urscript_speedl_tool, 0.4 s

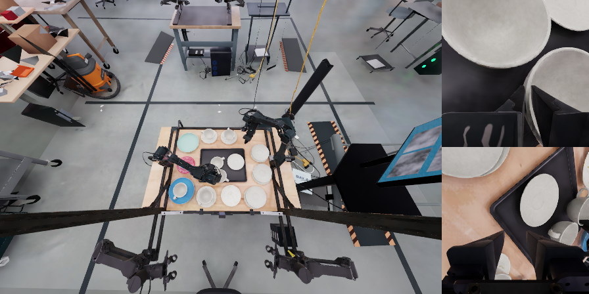R 211 926 461, -27 83 -48, -43 -56 -71, 30. L -48 996 218, 45 83 33, 83 -25 -50, 7. Camera 1055, 0 91 41, 100 0 0

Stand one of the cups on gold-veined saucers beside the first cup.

speedl(in_tool([0.000, 0.000, 0.000, 0.00, 0.00, 0.00]), a=5) # right
rq_move(158) # right
speedl(in_tool([0.001, 0.000, 0.002, -0.01, 0.00, -0.02]), a=5) # left
rq_move(184) # left
